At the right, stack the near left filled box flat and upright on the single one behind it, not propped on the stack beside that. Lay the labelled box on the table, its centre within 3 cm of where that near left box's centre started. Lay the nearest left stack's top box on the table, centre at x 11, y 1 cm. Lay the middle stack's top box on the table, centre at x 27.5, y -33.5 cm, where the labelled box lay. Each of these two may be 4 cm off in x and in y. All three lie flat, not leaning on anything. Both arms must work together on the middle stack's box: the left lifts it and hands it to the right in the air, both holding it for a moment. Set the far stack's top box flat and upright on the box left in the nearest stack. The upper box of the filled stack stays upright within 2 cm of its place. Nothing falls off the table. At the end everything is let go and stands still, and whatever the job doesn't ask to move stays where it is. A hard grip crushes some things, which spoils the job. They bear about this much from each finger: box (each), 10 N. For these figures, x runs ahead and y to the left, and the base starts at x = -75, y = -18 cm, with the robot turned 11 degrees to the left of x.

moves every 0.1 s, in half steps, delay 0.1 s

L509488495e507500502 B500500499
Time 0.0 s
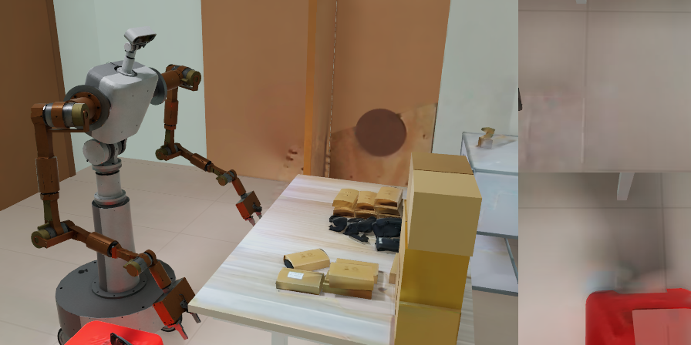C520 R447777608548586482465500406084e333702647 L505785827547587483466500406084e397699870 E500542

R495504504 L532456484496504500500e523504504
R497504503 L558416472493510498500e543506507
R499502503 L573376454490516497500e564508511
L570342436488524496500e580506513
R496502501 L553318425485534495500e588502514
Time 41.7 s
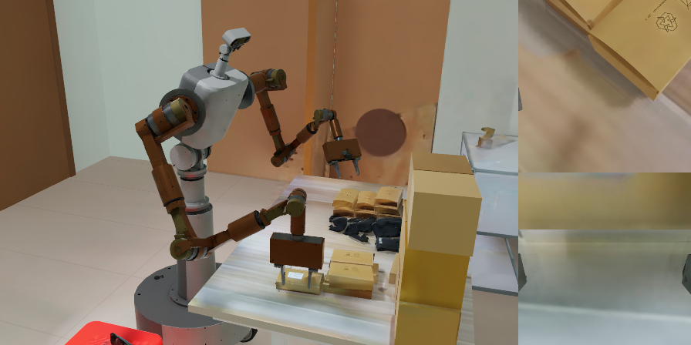C520 R531718584500600500597500475070e458686585 L602698770521579443406500465084e540696854 E500542

R500526500
R500528500
R500518500
R501508506
R502506514
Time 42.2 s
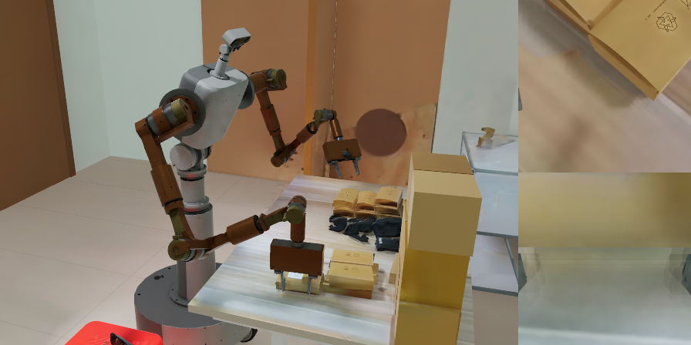C520 R532723584500600500597500475070e456688587 L602698770521579443406500465084e540696854 E500542

R505504522
R507502525
R507500525
R506500528
R506500528500502500500
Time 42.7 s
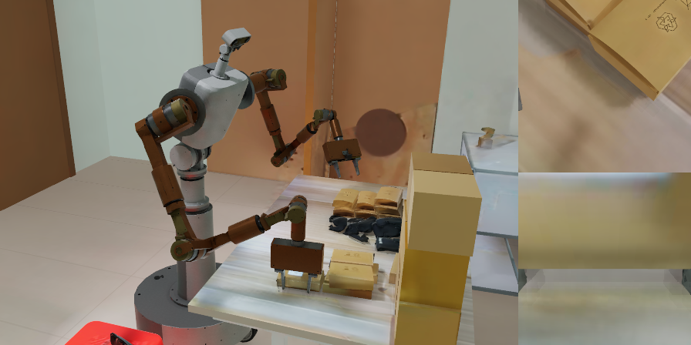C520 R532725590499600501597501475070e457689589 L602698770521579443406500465084e540696854 E500542

R508500527
R508500527
R505500515
R505500515500502500500
R505500522
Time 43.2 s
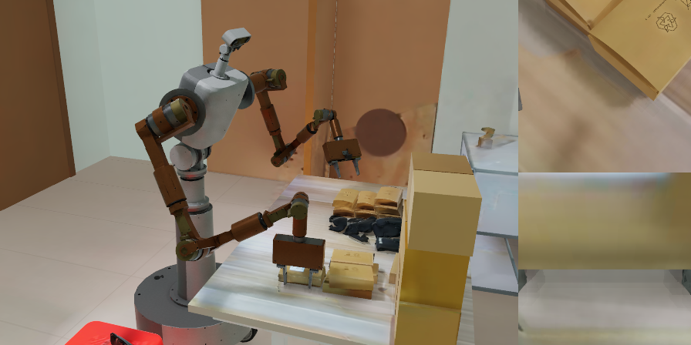C520 R534725596499600500596501473070e460690594 L602698770521579443406500465084e540696854 E500542

R506500528
R506500528
R508500527500502500500
R508500527
R508500527
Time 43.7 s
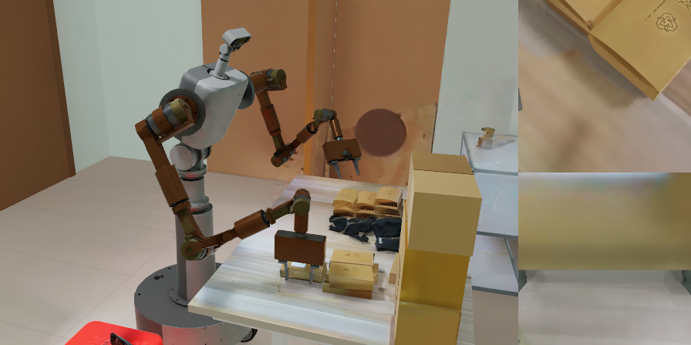C520 R535725603499600500596501473070e462691598 L602698770521579443406500465084e540696854 E500542

R505500515
R505500515500502500500
R506500524
R508500527
R508500527
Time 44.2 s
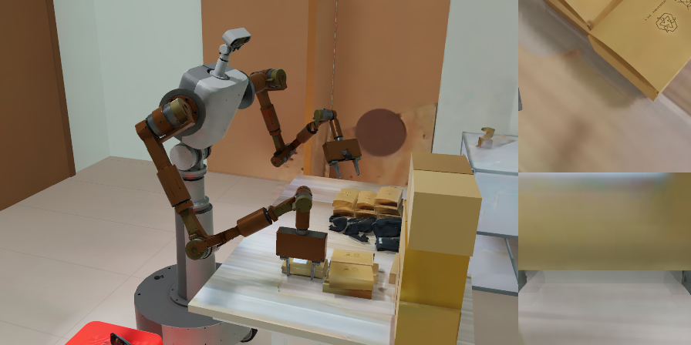C520 R537725609499600500596501472070e464692602 L602698770521579443406500465084e540696854 E500542

R508498527500502500500e509506529
R507498525e509506529
R507500525
R504500520
R502492504
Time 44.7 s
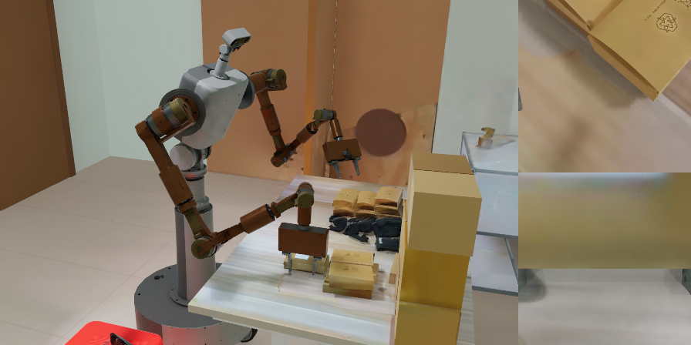C520 R539725616499600500596501471070e466693607 L602698770521579443406500465084e540696854 E500542

R497484488
R498478490499502498514
R499474498499502498514
R500472500
R502472499
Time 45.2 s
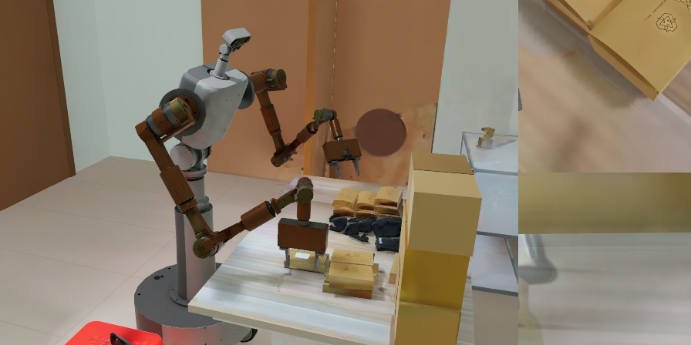C520 R538719615500600500596500471084e468692606 L602698770521579443406500465084e540696854 E500542

R502472499
R502480499
R500492500
hold
hold
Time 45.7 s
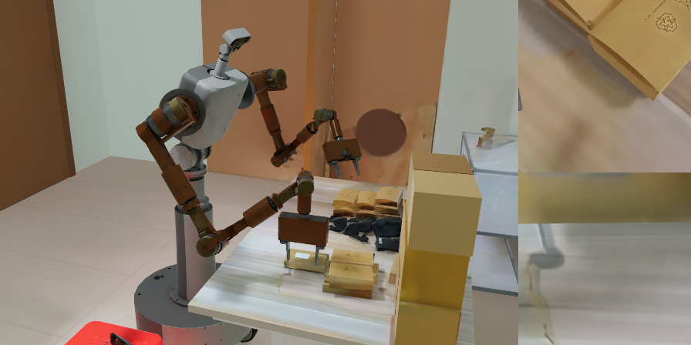C520 R539715615500600500596500471084e471691606 L602698770521579443406500465084e542696852 E500542

hold
L497504484503506501500e514498492
L485514446507524506500e550492474
L468520407515544509500e590482451
L461524392524556509500e621466432
L466522403531562506500e638446422
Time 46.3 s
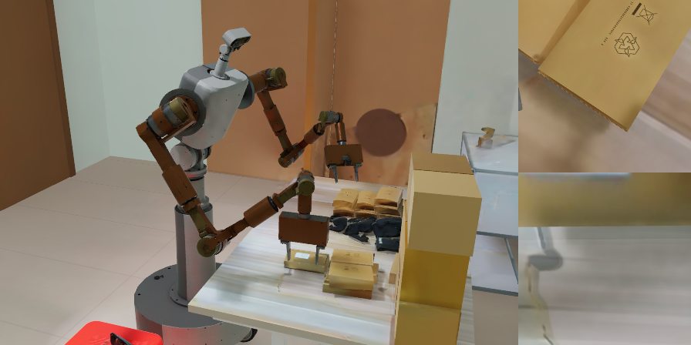C520 R539715615500600500596500471084e471691606 L596702754500586449400496493084e556690844 E500542

L479516428537562505500e641428418
L499506457539554505500e631416421
L516494482538540503500e610414432
L523490498531528502500e582426448
L519490503518516501500e547454473
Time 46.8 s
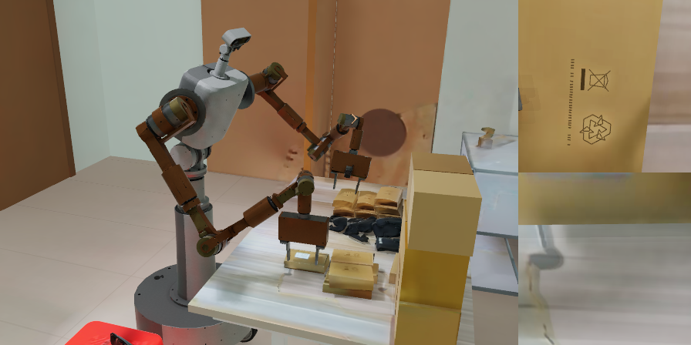C520 R539715615500600500596500470084e471691606 L595705744480597485407486535084e585674827 E500542

L511494500506504499500e519480489
hold
hold
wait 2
L500512500
L501524502
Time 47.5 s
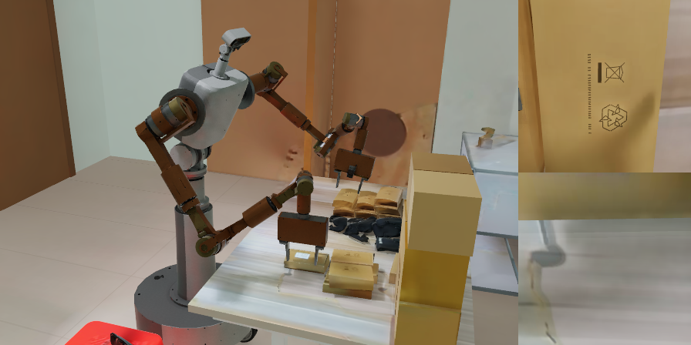C520 R538715614500600500595500470084e470691606 L596705743479597489408485537084e590670824 E500542

L501516502
L500510500
L500512500
L500512500
L500514500
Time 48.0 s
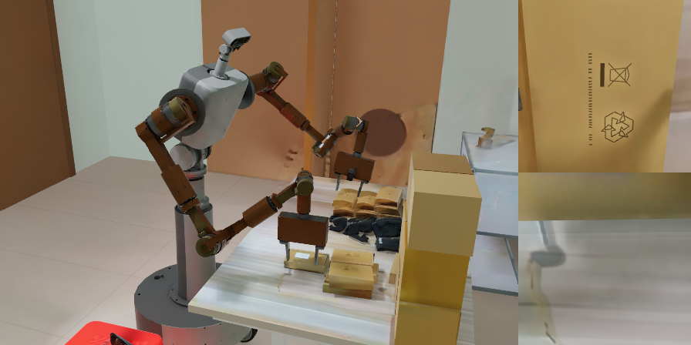C520 R539714615500600500595500470084e471690606 L596707744480597488408485537084e589671826 E500542

L493516503
L490516507
L492520506500500496500
L493524505499500494500
L495526504499500494500
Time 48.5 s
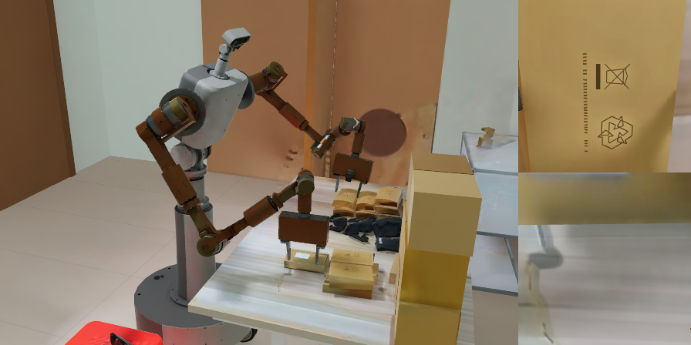C520 R539714615500600500596500471084e471690606 L596709744483598486408490537084e587672828 E500542

R500504500 L495530504499500492500
R500504500 L497528503
R498504501 L498526501
R498504501 L500524500503498501495
R498504501 L500524500503500501495
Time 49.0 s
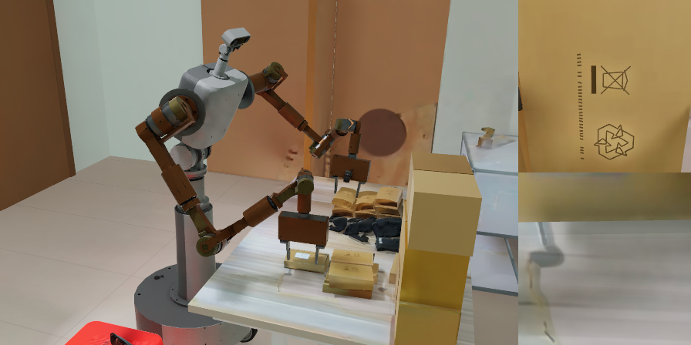C520 R538714614500600500595500470084e471690606 L595710744488598485407494537080e586673829 E500542

R498504501 L498524501
R498504501 L500524500
R498504501 L499524498 B501500506
R497504499 L498526496 B501500507
R497504499 L500526496 B501500509
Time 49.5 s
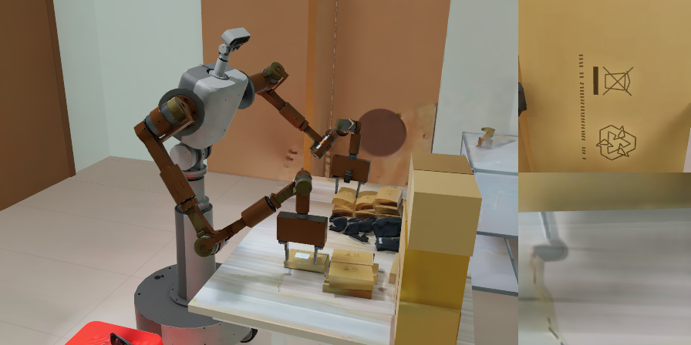C520 R537714613500600500595500469084e469690605 L595710744488598487407493537079e587672828 E500542

R497504499 L499526494 B501500510
R498504501 L498526492 B501500512
R497506499 L498526492 B501500513
R497504499 L498524492 B501500515
R497504499 L498522492 B501500516
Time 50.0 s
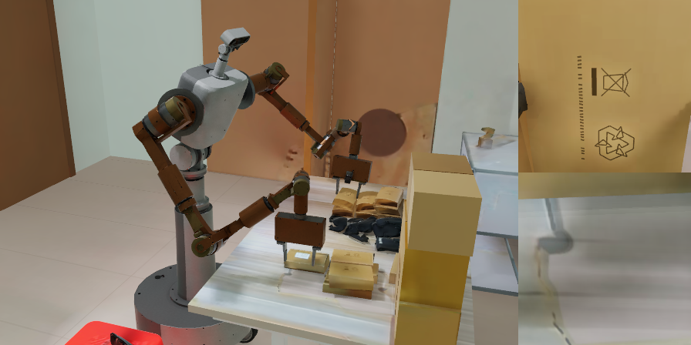C520 R536714612500600500595500468084e468690605 L596710742488598487408494538079e588672826 E500542

R497504499 L495512494499502503495 B501500518
R496504500 L494492496500502500495 B501500519
R496504500 L500500500500500500495 B500500500
R497504499 L500500500500500500495 B500500500
L498512492500500500495 B500500494
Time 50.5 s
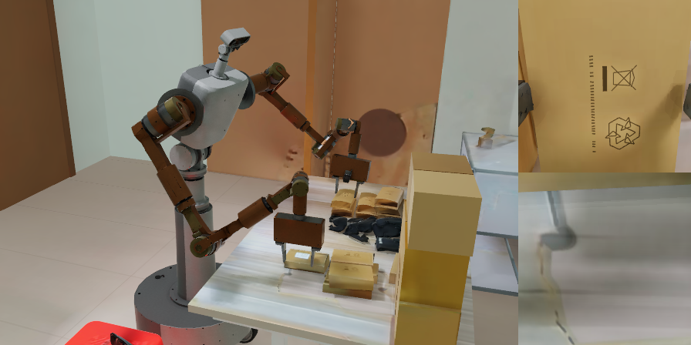C520 R537714613500600500595500469084e467690605 L597708745489599487407494536071e589672826 E500542

L496508495501500502495 B500500489
L498502501500500500495 B500500488
L499502498500502500495 B500500490
L500502500500500500495 B500500494
L500500500500500500495
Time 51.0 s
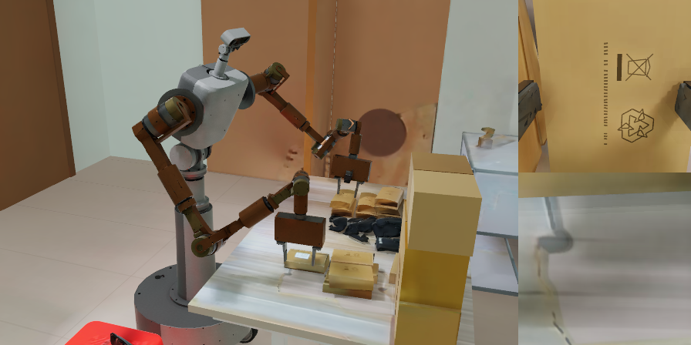C520 R536714612500600500595500468084e468690605 L595709742488599488408493538064e588672826 E500542

L500502500500500500495
L499502498500500500495
L500502500500500500495
L500502500500500500495
L499502498500500500495
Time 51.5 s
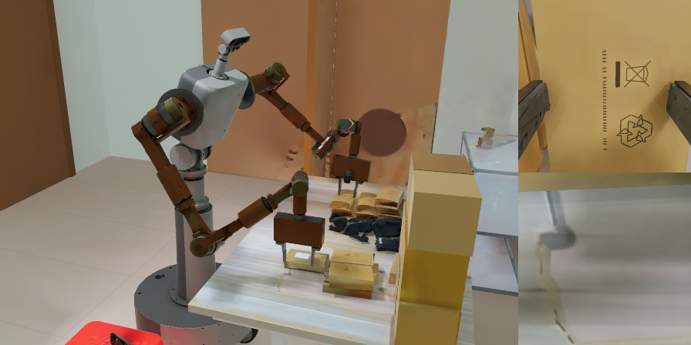C520 R535714612500600500595500468084e467690605 L595709741488598488408493539054e589672825 E500542

L499502498500500500495
L500502500500500500495
L500502500501500502495
L500502500501500502495
L500502500500500500495
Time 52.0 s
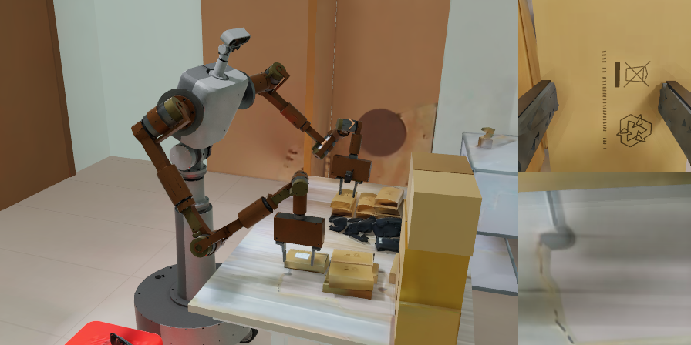C520 R535714612500600500595500468084e467690605 L595709741488598487408493538046e589672825 E500542

L499502498500500500495
L498502501500500500495
L500502500500502500495
L500502500500502500495
L500500500500500500495
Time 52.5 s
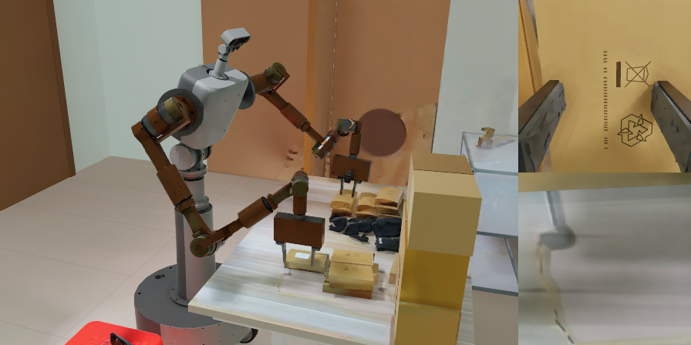C520 R535714612500600500595500468084e467690605 L596709741488598487408494539040e589672825 E500542

L497502499501500502495
L499502498500500500495
L500502500500500500495
L498502501500500500495
L500500500500500500495
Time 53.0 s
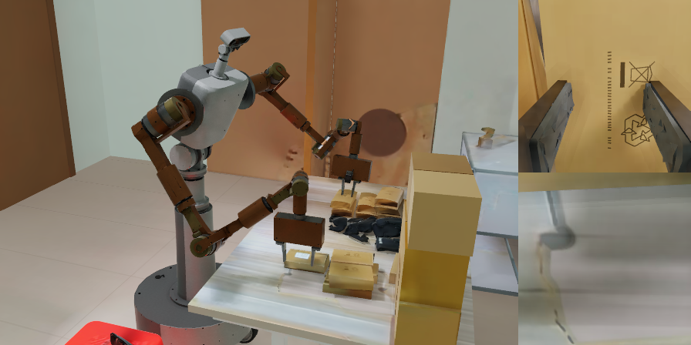C520 R535714612500600500595500468084e467690605 L596709741488598487408494539031e589672825 E500542

L500502500501500502495
L499502498500500500495
L499502498500500500495
L498502501501500502495
L500502500500500500495
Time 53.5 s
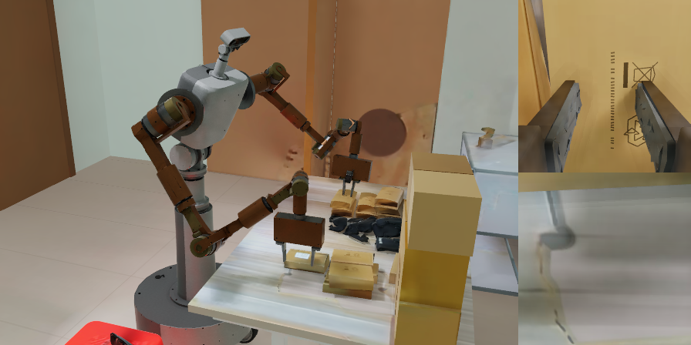C520 R535714612500600500595500468084e467690605 L596709741488598487408494538024e589672825 E500542

L500502500500500500495
L500502500500500500495
L500502500500500500495
L500502500500500500495
L498502501500500500495
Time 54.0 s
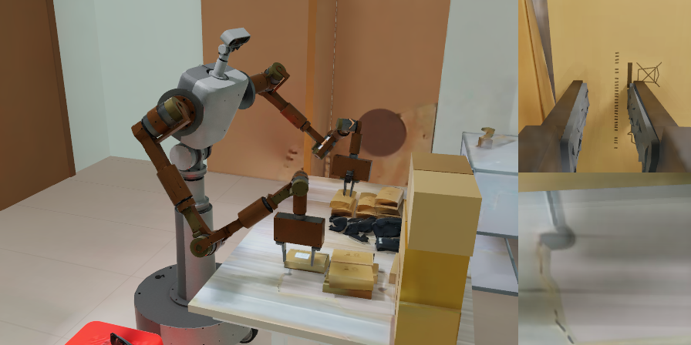C520 R535714612500600500595500468084e467690605 L596709741489598487408495538016e589672825 E500542

L498502501501500502495
L500502500501500502495
L499502498500500500495
L498502501500500500495
L498502501500500500495
